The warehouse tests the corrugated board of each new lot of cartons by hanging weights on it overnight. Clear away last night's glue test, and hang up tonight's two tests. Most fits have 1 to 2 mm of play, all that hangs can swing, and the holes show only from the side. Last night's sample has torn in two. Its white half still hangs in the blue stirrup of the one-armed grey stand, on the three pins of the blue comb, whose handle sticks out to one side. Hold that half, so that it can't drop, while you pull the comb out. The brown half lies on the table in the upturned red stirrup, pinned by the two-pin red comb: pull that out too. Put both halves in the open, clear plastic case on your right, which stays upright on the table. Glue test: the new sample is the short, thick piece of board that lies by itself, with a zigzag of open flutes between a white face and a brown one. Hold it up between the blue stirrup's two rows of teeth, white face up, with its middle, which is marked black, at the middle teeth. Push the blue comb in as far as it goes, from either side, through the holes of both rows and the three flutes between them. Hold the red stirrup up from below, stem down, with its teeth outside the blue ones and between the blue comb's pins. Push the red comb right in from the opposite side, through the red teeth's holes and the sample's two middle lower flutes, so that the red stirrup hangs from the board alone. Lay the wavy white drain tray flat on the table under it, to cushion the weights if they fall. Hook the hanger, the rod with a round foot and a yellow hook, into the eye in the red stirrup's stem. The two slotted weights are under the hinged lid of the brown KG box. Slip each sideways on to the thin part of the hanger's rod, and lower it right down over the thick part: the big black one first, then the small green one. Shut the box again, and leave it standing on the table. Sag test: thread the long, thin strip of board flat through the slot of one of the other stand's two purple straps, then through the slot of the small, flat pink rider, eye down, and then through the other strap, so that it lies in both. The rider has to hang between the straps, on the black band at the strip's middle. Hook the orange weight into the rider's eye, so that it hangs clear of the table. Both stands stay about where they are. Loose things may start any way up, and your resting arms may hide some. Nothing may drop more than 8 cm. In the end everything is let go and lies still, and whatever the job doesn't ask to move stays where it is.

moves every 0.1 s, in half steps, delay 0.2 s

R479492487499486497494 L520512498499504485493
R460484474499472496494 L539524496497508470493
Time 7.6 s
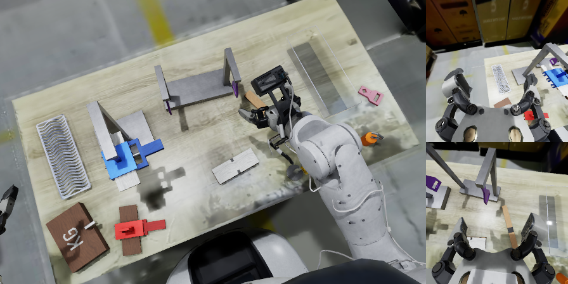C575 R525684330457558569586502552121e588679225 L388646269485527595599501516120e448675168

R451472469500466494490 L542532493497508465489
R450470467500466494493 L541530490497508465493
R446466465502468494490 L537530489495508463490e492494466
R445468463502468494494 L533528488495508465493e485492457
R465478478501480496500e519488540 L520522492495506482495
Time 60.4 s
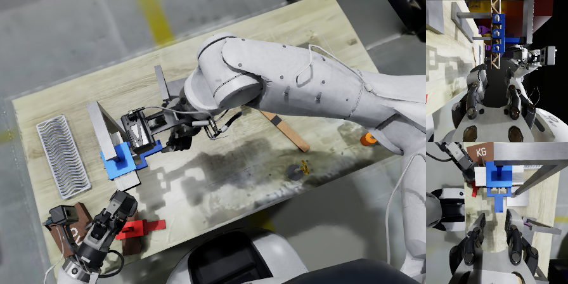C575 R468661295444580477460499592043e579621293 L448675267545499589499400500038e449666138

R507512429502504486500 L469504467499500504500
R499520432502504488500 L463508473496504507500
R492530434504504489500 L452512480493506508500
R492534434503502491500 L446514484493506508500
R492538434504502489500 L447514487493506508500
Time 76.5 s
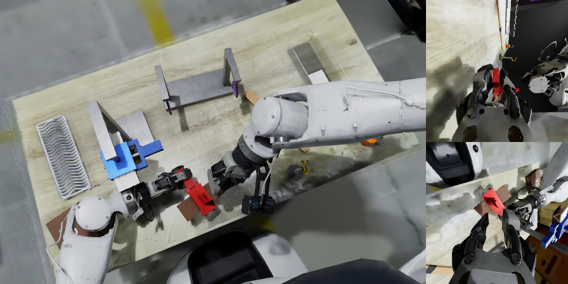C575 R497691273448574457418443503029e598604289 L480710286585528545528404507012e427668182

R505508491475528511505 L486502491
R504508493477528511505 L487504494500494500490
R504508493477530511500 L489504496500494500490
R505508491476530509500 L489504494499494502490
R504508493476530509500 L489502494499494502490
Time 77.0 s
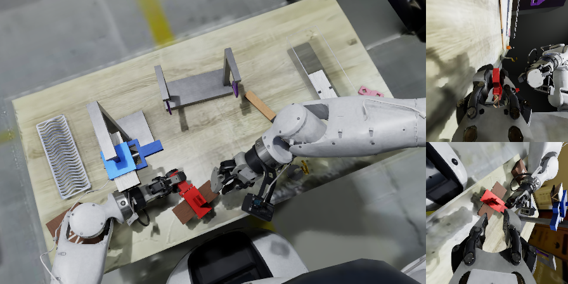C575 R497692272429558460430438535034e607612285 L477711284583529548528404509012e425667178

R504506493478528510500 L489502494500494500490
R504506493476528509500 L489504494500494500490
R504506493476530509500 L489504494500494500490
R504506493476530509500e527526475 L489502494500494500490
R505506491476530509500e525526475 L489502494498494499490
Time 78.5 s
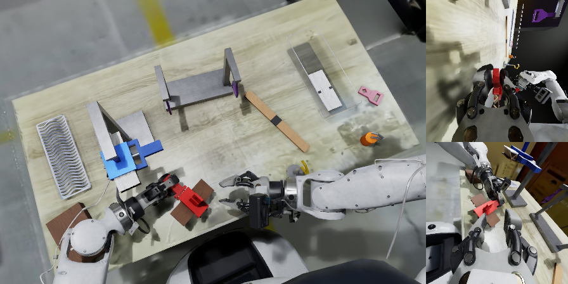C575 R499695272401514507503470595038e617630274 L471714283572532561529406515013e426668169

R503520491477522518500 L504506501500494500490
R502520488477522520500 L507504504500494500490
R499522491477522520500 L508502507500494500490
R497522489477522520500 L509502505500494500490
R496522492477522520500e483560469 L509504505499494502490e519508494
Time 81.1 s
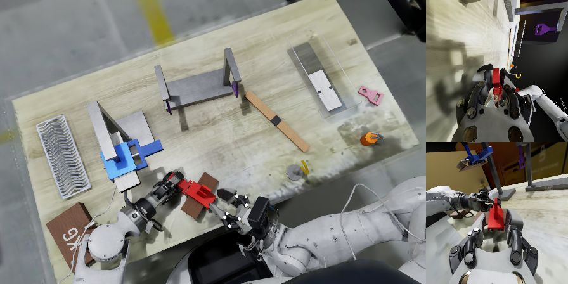C575 R495708272417487555548534581042e602663259 L474717286562535570529407521013e432670166

R479496514499498502500
R486496510
R487496508
R485496508e496506494
R484496510e496506494
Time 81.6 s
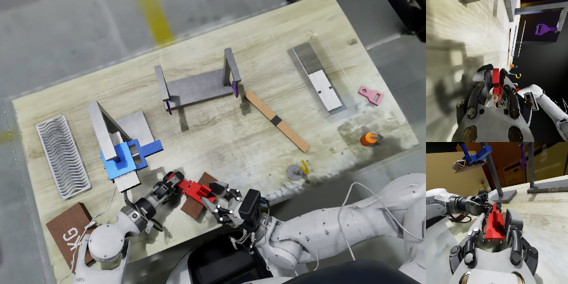C575 R490707275417487554548534581042e599663260 L474717286562535570529407521013e432670166

R487498508
R488498504
R491496501499500502460
R495498503499500502460
R497498501500500500471
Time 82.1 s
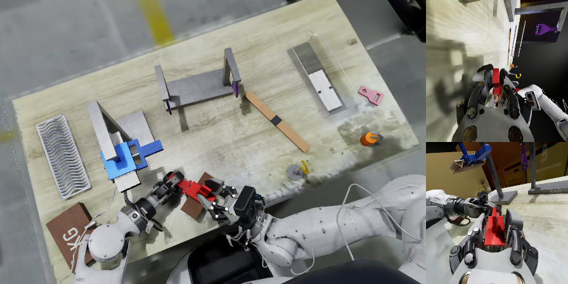C575 R488707277417486554547534581030e598664260 L474717286562535570529407521013e432670166

R497498501500500500489
R497498501500500500489
R497498501500500500489
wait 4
L489498507
L476496515
L458492526
L447490533
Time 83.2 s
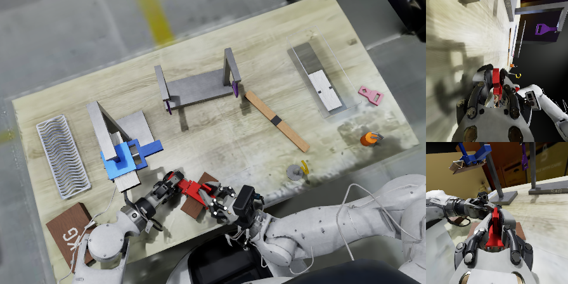C575 R487707277417486554547535581013e598664260 L473717286563535570528407521013e432670167

L461494523
L465494522
L466494520
L461494523
L474496515
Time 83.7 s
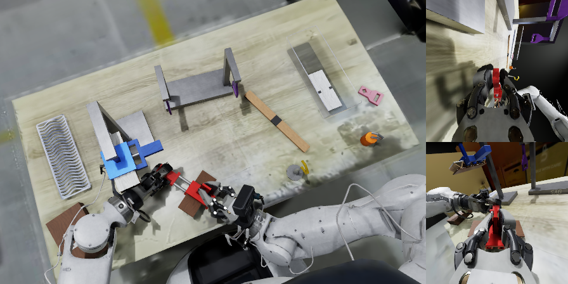C575 R487706277417486554547535581013e598664260 L464715292563535570529407521012e429669172

L479496512
L479498512
L477496513
L480496510
L482498509
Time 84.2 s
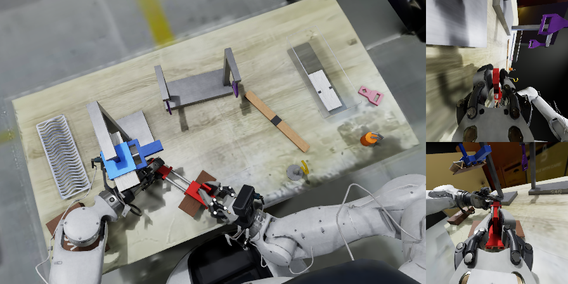C575 R487706277417486554547535581013e598664260 L460714295562535570529407521012e428669176

L482496511
L482496511
L485500506
L491502503
L496502501
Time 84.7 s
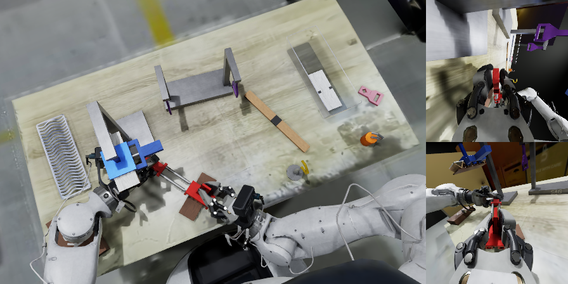C575 R487707277417486554547535581013e598664260 L457714297562535570529407521012e427668177

L496500501
L496500501
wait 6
R502474501496500501490 L496490499
R502450501489500501490 L494480498
R501454503478502503490 L492472498502498501490
R503474505467502504490 L494474494
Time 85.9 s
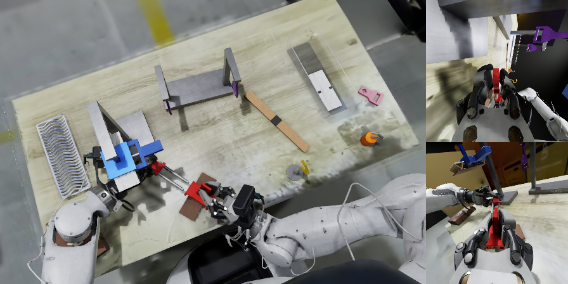C575 R488703277417489555548538580013e600662261 L456712297562535570529407521013e426668177

R503486503463500505490 L492476493503496499490
R503488505463500503490 L489476494503494499490
R503488505463502503490 L478480489503490499490
R503486505463502503490e528486492 L470480484504488499490
R501488504463500503490e526486492 L466484481504486499490
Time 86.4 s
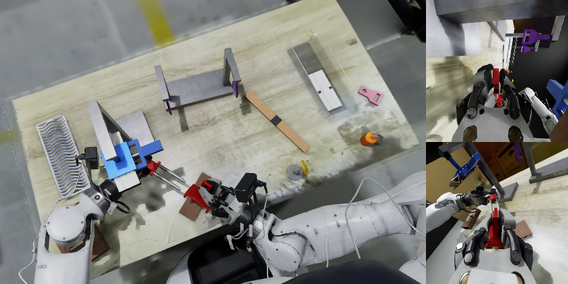C575 R488700277418506557548562562013e606658262 L452705296559533574527406521013e425667172

R501492504463502503490 L466484481504486499490
R499494504464500501490 L469484479504486499490
R495494503464500501490 L466484481504486499490
R489494507465500499490 L469486479505488497490
R484498505465500499490 L466486481507488498490
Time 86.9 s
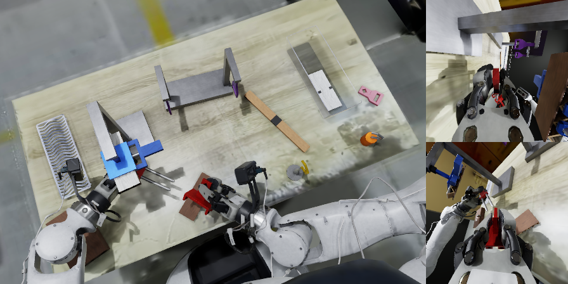C575 R488700278418526551548580536013e611654262 L444701292549529582523405520013e425666163

R478498510465500503490 L466486481506486500490e518502466
R473500512465500505490 L467486479504486499490e518502466
R470500515466502508490 L469486479505486497490
R469500517468502508490e488514498 L470488482505486497490
R470500515465502510490e489514496 L470488482504486499490
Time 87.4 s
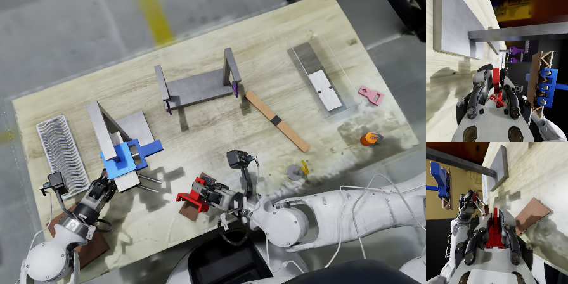C575 R482702278417540540546588507013e610654263 L435697287539524589520404518013e427666155

R472500516465502512490 L471486480506486500490
R474498517467502512490 L471486480507488498490
R475498519465502510490 L473488481505488497490
R477496518465502510490 L472486482504486499490
R479494518466500508490 L474484483505486497490
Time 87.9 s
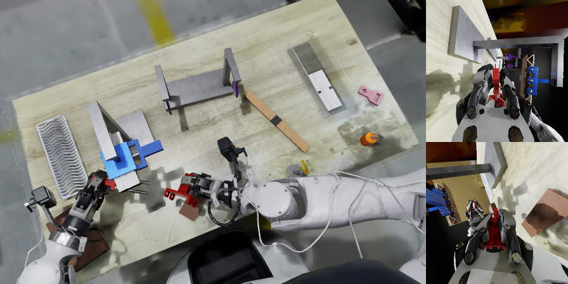C575 R475703281414544526538589476013e607656264 L427694282529520594517403515013e430665148

R482496517465500505490 L476484484505486497490
R481494519465500503490 L476484484505486497490
R484496516466498501490 L475482486507488498490
R484496516465496497490 L473482485507488498490
R485496514466496495490 L471482486506486496490
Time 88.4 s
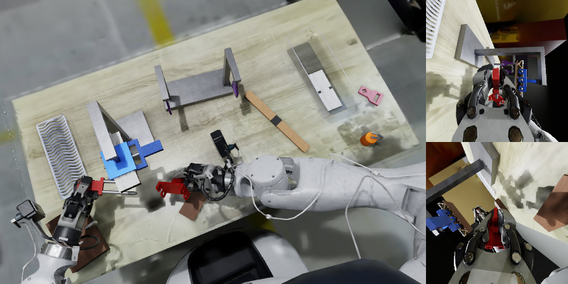C575 R471703283412547509536577448013e603657266 L420689279518515597513402513013e434664143

R483492513466498493490e471512505 L468480487506486496490e525504489
R482492511466498493490e465516505 L468480487506486496490
R475488511464498494490 L468480487506486496490
R470488507465498499490 L470482488505488497490
R463484511465500503490 L472482491507488498490
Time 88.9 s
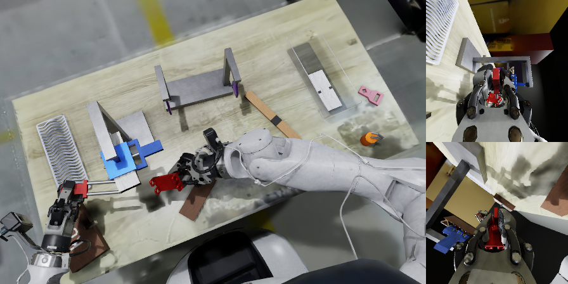C575 R467704283416553488544552427013e595659268 L412685276506509599508401509013e438665141

R460484506464498507490 L475482492508486496490
R458482507465500512490 L479484493506486496490
R457480509468500515490 L481484494506488496490
R456482507467500517490 L481484494508488496490
R456480507467500518490 L491486497508486496490
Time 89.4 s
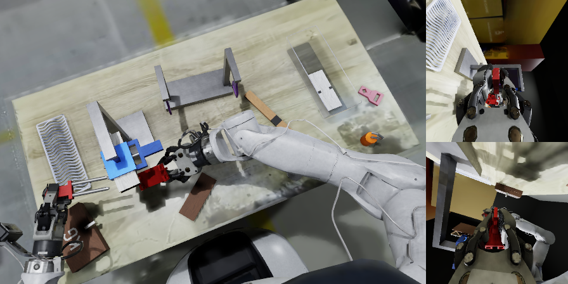C575 R457700283413540471542530414013e584661270 L405680274495504600505400504013e442665140

R456480507468498519490e447494514 L498486499505486497490
R472488508484500511490e469486517 L504492501503492499490
R477492507486500510490 L508494502503494499490
R476488503481498513490 L509496503503492497490
R474490502482498511490 L512494502503494497490
